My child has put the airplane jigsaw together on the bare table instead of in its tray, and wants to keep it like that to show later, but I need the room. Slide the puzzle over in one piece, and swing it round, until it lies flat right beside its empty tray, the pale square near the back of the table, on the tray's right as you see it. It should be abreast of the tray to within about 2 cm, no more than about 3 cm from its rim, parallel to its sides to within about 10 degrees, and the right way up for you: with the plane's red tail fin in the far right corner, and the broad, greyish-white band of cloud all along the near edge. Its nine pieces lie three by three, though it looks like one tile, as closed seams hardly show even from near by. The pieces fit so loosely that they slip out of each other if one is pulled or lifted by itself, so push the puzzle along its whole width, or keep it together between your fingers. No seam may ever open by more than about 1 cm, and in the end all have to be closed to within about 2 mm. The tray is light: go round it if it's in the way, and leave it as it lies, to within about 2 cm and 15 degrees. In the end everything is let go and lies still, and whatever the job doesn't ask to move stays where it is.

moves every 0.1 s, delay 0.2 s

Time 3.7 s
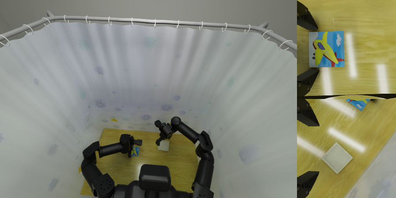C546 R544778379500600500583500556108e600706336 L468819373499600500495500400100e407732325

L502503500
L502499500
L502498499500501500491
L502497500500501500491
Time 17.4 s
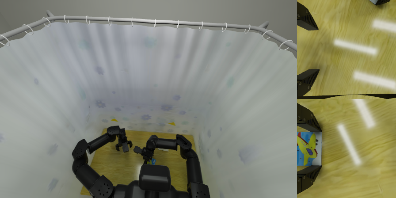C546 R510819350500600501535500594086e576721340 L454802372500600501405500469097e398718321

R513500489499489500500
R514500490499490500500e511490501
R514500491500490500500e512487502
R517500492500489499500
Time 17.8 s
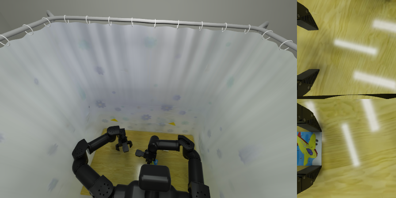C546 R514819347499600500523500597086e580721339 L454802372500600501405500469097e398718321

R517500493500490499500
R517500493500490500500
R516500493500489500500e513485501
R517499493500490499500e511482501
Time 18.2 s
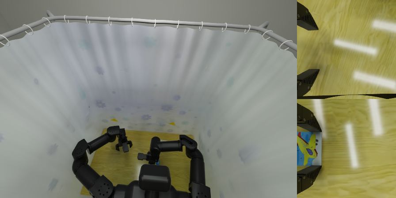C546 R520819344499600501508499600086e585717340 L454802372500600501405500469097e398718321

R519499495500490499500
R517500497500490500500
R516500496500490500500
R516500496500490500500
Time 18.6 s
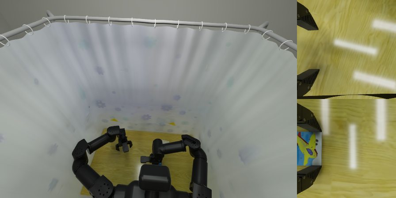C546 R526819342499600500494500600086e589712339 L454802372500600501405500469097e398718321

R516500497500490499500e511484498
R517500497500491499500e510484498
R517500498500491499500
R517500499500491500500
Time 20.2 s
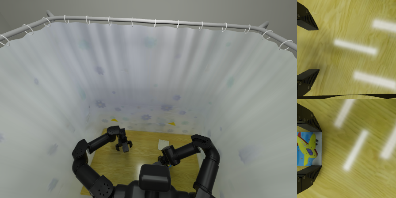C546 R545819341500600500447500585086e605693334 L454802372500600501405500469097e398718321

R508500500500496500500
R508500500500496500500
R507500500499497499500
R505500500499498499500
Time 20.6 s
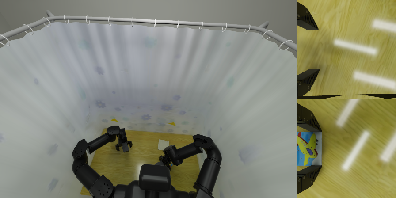C546 R548819342499600501442499582086e606691333 L454802372500600501405500469097e398718321

R502501501e505503498
R501502500e504505499
R500502499
R500502498
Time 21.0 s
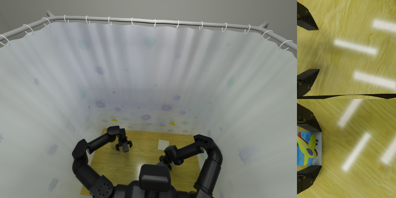C546 R549819342500600500440500580086e607690332 L454802372500600501405500469097e398718321

R500502498
R500502498
R500502498
R501502498
R501502498
R501502498
R501502498e491491502
R501502498e480481504
R501501498e473476505
R502501498e477481503
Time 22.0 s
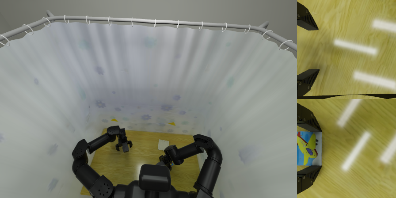C546 R549819343499600500440500580086e604688333 L454802372500600501405500469097e398718321

R502501498
R503501499
R502501499
R502502498
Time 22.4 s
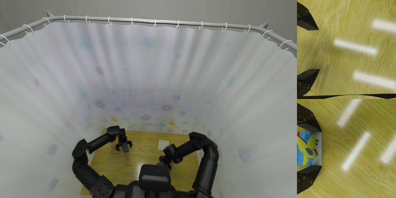C546 R549819343499600500440500580086e598682334 L454802372500600501405500469097e398718321

R502502498
R502501499
R502501499
R502502499
R503500499
R504499499500499500500
R506500500500498500500
R507500501500497500500
R508500502500497500500
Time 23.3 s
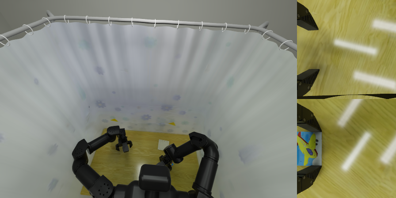C546 R550819343500600500439499579086e598682334 L454802372500600501405500469097e398718321

R510500504499498500500
R511500506
R513500508
R513500508
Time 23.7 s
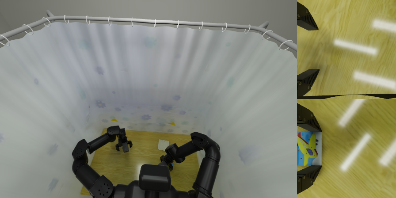C546 R553819344499600499435500576086e601681332 L454802372500600501405500469097e398718321

R513500508
R513500509
R513500508
R513500508501500500500
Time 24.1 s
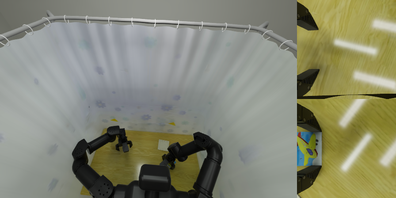C546 R558819347499600499435500576086e603680331 L454802372500600501405500469097e398718321

R512500507501499500500
R511500506500496500500
R511500506500493500500
R511500505500491499500
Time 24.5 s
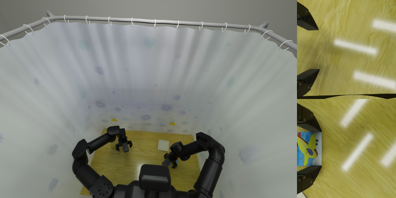C546 R562819349499600500433500574086e605679329 L454802372500600501405500469097e398718321

R511500504500490499500
R510500504500489500500e507501497
R510500504500488500500e510502496
R509501504500488500500
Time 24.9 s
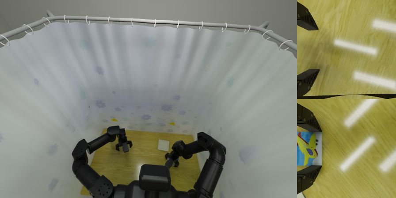C546 R566819350500600500422500563086e606678329 L454802372500600501405500469097e398718321

R508501505500488500500
R509501505500488500500
R510501506500488500500e508505497
R509501507500488499500e510507497
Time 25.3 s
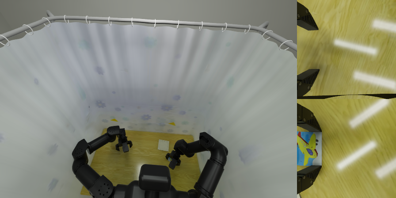C546 R569819352499600499412500547086e608679328 L454802372500600501405500469097e398718321

R506501506500489500500
R506501506500489500500
R507501506500489500500
R506501507500489500500e506507499
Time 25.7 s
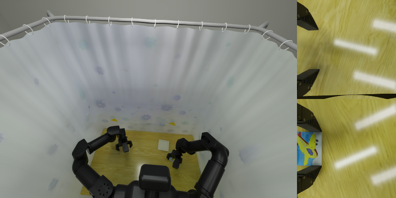C546 R572819354500600500405500531086e610680327 L454802372500600501405500469097e398718321

R505501508500490500500e508509499
R503501510500494501500
R502501512500497501500
R502501513
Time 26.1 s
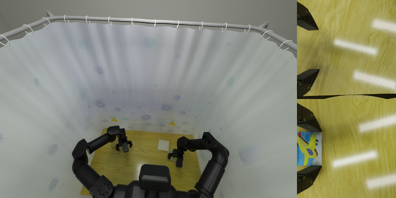C546 R574819357500600499402500518086e611681327 L454802372500600501405500469097e398718321

R501501514
R500501514
R500501513e502509502
R500501513e502510502
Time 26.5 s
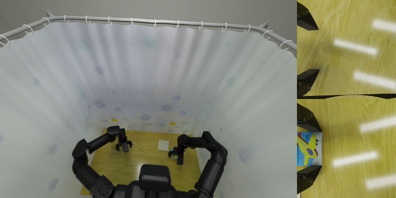C546 R576819362500600499401500516086e610683328 L454802372500600501405500469097e398718321

R500501513
R500501514
R500501513
R500501513
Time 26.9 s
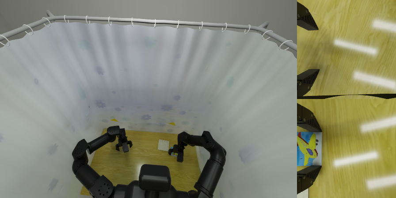C546 R577819368500600499401500516086e609686330 L454802372500600501405500469097e398718321

R500501513
R499501513
R499501511
R499501508
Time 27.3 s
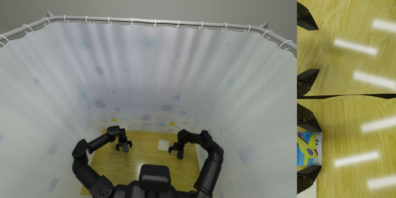C546 R578819373500600499401500516086e607687331 L454802372500600501405500469097e398718321

R499501507
R499501507
R499501505
R498501503
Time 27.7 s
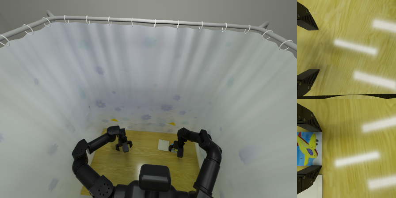C546 R578819376500600500401500516086e605689332 L454802372500600501405500469097e398718321

R498501503
R498502502
R498502500
R498502499
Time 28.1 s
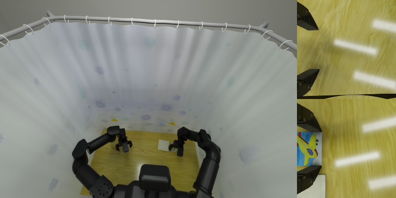C546 R578819378500600500401500516086e605689333 L454802372500600501405500469097e398718321

R498502499
R498502499
R498502499
R498502498
R499502498
R499502499
R499502499
R499502498500500500514
R499502498500500500512
R499501497500500500509
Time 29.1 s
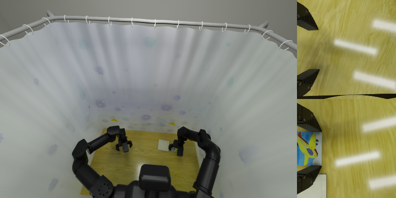C546 R578819378500600500401500517088e604690333 L454802372500600501405500469097e398718321

hold
hold
hold
hold
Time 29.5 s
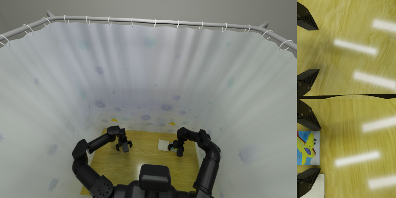C546 R577820377500600500401500517098e604690333 L454802372500600501405500469097e398718321

R500497501
R500495500
R500480497
R499466492
R499462485500500500507
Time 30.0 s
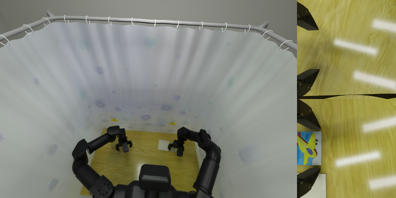C546 R578817377500600500401500517098e606687331 L454802372500600501405500469097e398718321

R499465477500500501507
R499474479500500501510
R499479485500500500507
R499489493
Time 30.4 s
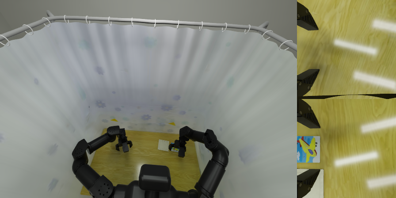C546 R577803369500600499401500516104e610678326 L454802372500600501405500469097e398718321

R500496498
hold
hold
hold
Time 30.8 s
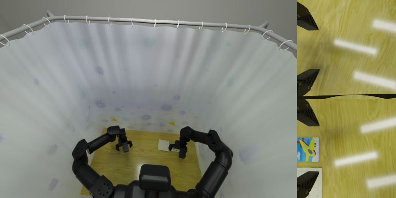C546 R577801368500600499401500516108e612675323 L454802372500600501405500469097e398718321

hold
hold
hold
hold
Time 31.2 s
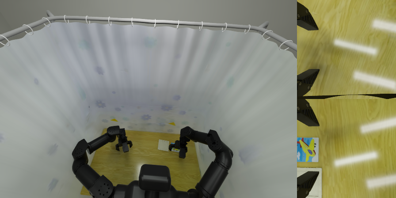C546 R577801368500600499401500516108e612675323 L454802372500600501405500469097e398718321

hold
hold
hold
hold
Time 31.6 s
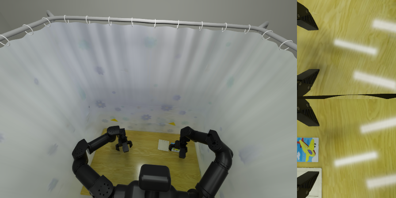C546 R577801368500600499401500516108e612675323 L454802372500600501405500469097e398718321

hold
hold
hold
hold
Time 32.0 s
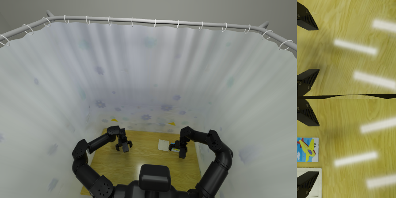C546 R577801368500600499401500516108e612675323 L454802372500600501405500469097e398718321

done
